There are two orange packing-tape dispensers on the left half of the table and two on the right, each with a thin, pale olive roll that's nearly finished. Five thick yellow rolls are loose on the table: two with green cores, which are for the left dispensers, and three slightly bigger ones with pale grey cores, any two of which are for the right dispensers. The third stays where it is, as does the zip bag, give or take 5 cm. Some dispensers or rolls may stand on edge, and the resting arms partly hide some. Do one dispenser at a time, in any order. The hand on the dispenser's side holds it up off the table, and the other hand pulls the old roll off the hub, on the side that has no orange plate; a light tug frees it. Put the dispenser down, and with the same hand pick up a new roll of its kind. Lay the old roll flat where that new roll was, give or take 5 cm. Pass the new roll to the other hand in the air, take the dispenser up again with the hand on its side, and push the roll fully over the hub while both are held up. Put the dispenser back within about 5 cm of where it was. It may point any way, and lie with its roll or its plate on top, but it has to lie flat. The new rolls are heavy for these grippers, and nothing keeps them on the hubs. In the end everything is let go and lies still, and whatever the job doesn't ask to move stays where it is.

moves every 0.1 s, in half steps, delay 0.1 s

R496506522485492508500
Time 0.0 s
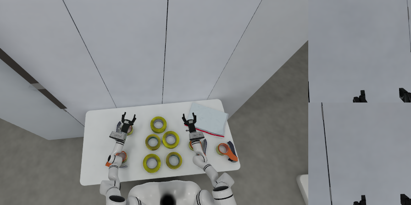C565 R556802373485502599599507515062e588769252 L448797370525498597597502475062e435768247

R493514543469484514500
R491502556457476517500
R482502558446470521500
R471474524444472516500
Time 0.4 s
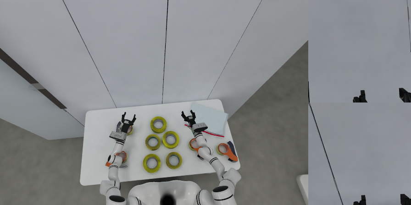C565 R553806381470526592593527523062e597762259 L448797370525498597597502475062e435768247

R465462486444470502500
R471440440444480502500
R495422416450486489500
R515426399457486478500
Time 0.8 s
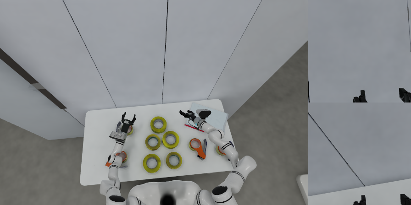C565 R548798374455559567588543521062e611741272 L448797370525498597597502475062e435768247

R528426394462490478500
R540432393466494473500
R544434393467498471500
R546432393469496472500
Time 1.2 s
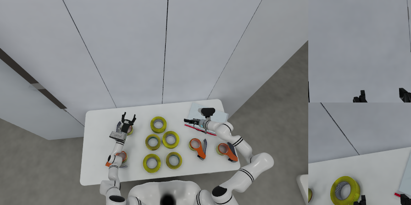C565 R554784351464583543593533514062e618718274 L448797370525498597597502475062e435768247

R550432395471498473500
R550434395471500473500
R550436395471498473500
R549436397471498473500
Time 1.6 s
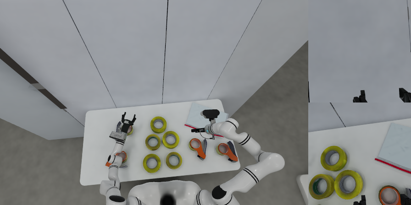C565 R564771327481596521598517509062e618699274 L448797370525498597597502475062e435768247

R548436399471500473500
R539448421477500478500
R529460443485498484500
R515480472493500492500
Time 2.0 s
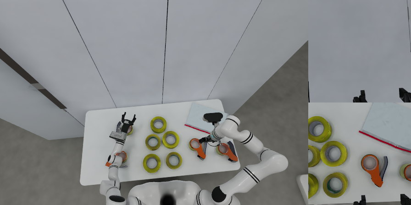C565 R572760308498600502600502508062e614689274 L448797370525498597597502475062e435768247

R505494494
hold
hold
L510494485492514494500
L517488468482528487500
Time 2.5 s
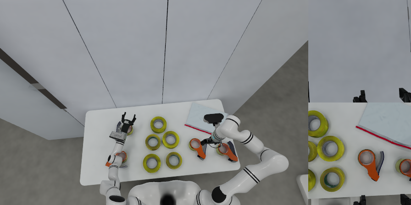C565 R573758306500600500600500508062e614687274 L449797370527499596596499473062e432767247

L513476449474540485500
L517470437468548483500
L501444436467550480500
L491422440465550477500
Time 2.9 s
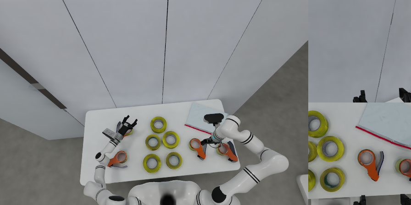C565 R573758306500600500600500508062e614687274 L454791359556511582581474448062e414757244

L477414445459536494500
L473420445453526511500
L479434441455516530500
L479452446455508543500e451338492
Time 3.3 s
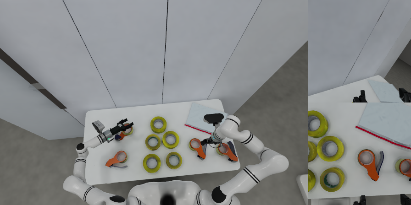C565 R573758306500600500600500508062e614687274 L450776347573532560567450445062e398732248

L486458440455504547500e480332500
L484458444459500549500
L485454433459496549500
L486450427459492549500
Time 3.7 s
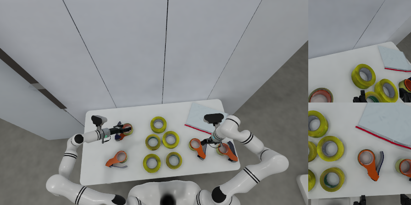C565 R573758306500600500600500508062e614687274 L447769333557572540582455464062e394700248

L490444418462486548500
L494440411463480546500
L493440402463478545500
L496440401463476545500
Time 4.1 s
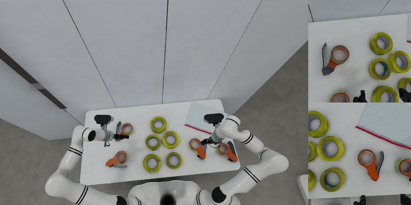C565 R573758306500600500600500508062e614687274 L444759314524595518597477492062e403678250

L497452421472482535500
L502464444480488524500
L500482471490494513500
L504494495
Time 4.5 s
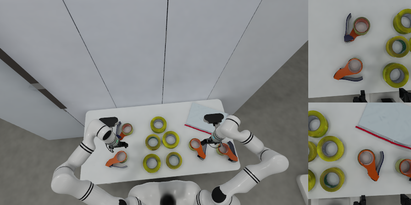C565 R573758306500600500600500508062e614687274 L443751299501600501600499508062e411672256

hold
hold
hold
hold
R514526504497502488478 L526514515494482504500
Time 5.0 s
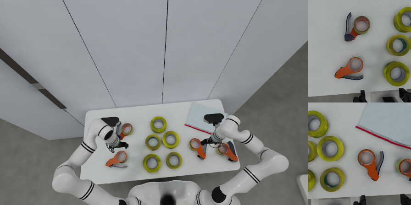C565 R573758306500600500600500508062e613688275 L444750298500600500600500508062e413672258

R526552510492502474478 L553528532490466506500
R535582510487502463487 L589544546483456508500
R542600513485504453500 L604552556479444508500
R545608512483500452500 L613560547480450486468
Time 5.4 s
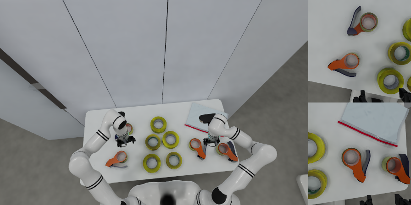C565 R580771309522597494598478505041e606694284 L456757306497599490592507538062e422676271

R542610513484500455500 L607562535485458462468
R535612519487492467500 L577554519491468445480
R526614524488484479500 L557544505498480435500
R510610531494470504500 L536534495503486433500
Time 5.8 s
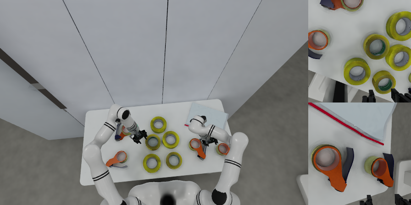C565 R589793313549587487587453512041e593708295 L477768312530594484578485560030e425689279

R492606536494458526500 L527532490506488432500
R480582537497456539500 L522530486506492432500
R473564534500456547500 L518530484506492432500
R472554535501458549500 L523530484504492431500
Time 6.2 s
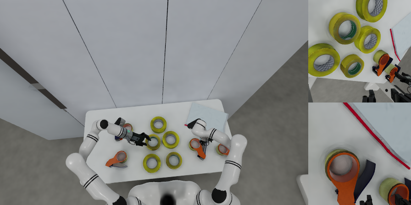C565 R586813321533594498586471542041e598717292 L484773311573568491559445560030e406706270

R474552532499462548500 L524530487503492433500
R480540528500472538500 L521524488501492445500
R488528521501484527500 L518518491500494458500
R492514512501492516500 L510508498500496478500
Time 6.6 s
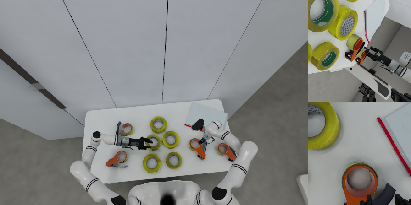C565 R581822327502600502575497566041e608721285 L488778308595532496528424558030e404730263

R498506504 L504504500496498494500
hold
hold
hold
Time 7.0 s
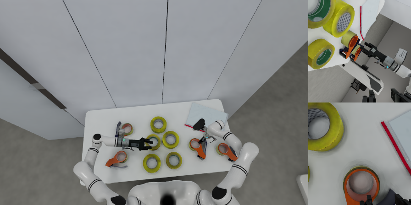C565 R580823328498600502574500567041e608723284 L489779308596526497523423559030e406735263

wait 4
R495528506
R488554512
R488560507
R491552509
R497546505
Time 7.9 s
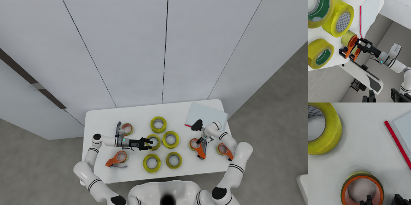C565 R578833330497600502574500567041e604729285 L489779308596526497523423559030e406735263

R497542501
R500524500
R501508498
R502500501500500500460
